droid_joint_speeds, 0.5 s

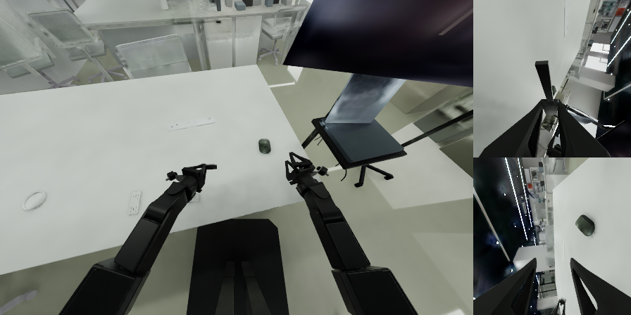R joints 17 14 4 -100 -103 -1 11, 481 -204 171, 94 29 -15, -16 -1 -99, 54. L joints -16 -18 -14 108 112 25 1, 455 157 132, 83 -32 -45, 48 -1 88, 23. Torso joints 20. Base. Camera 218 22 650, 49 -1 -87, 0 -100 1

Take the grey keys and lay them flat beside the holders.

[0.00, 0.03, -0.03, 0.02, -0.04, 0.01, 0.03, 0.45, -0.09, -0.16, 0.29, 0.08, 0.16, 0.33, -0.26, 0.90, 0.000, 0.000, 0.000, 0.000]
